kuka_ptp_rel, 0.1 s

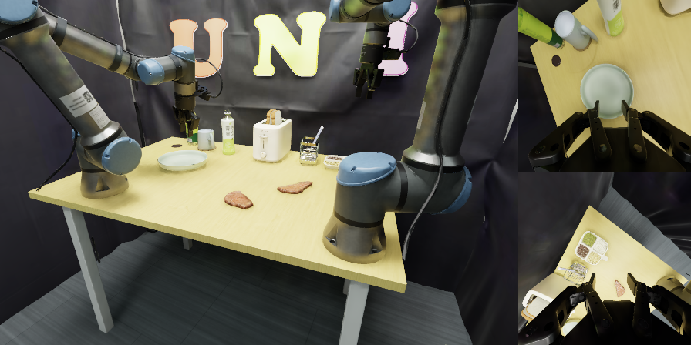R joints -72 -89 -93 -90 94 71, 490 -386 308, -5 5 -100, -82 -58 1, 63. L joints -107 -66 -137 -58 106 2, 290 266 158, 22 22 -95, -30 -91 -28, 46. Camera -614 -402 427, 86 33 -38, 36 -93 1

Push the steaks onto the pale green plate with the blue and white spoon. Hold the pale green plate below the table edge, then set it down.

R: PTP_REL {A1 -0.64, A2 -2.64, A3 1.73, A4 -0.56, A5 2.17, A6 3.75}
R: GRIP(55.3)
L: PTP_REL {A1 -3.12, A2 -3.95, A3 0.39, A4 0.82, A5 0.72, A6 -2.22}
L: GRIP(34.9)
